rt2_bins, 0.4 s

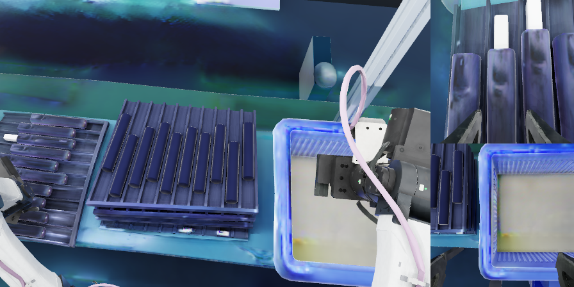R 272 -266 462, 46 3 -89, 3 -100 -2, 90. L 245 544 82, 2 63 -78, 100 -4 -1, 34. Camera 8 -46 1051, 46 3 -89, 10 -100 2

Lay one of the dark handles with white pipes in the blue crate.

0 128 128 128 128 128 128 0 127 127 120 128 128 128 157
